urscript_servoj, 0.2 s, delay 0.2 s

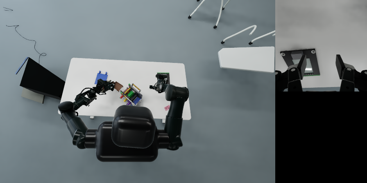R joints 107 -10 -63 78 0 17 -13, 426 -219 118, 24 -2 -97, 10 100 0, 56. L joints -47 30 -9 -65 106 -1 -6, 484 181 81, 61 -46 -65, -60 -80 0, 17. Camera 10 -45 1283, 31 0 -95, 2 -100 1
servoj([1.8752, -0.1745, -1.0984, 1.3552, -0.0013, 0.3001, -0.2350]) # right
rq_move(93) # right
servoj([-0.8123, 0.5155, -0.1611, -1.1287, 1.8419, -0.0165, -0.1047]) # left
rq_move(207) # left

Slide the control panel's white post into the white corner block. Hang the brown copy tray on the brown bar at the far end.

servoj([1.7154, -0.2132, -1.1636, 1.1562, -0.1754, 0.3100, -0.0646]) # right
rq_move(92) # right
servoj([-0.8530, 0.4631, -0.1486, -1.0919, 1.8574, -0.0343, -0.1458]) # left
rq_move(255) # left
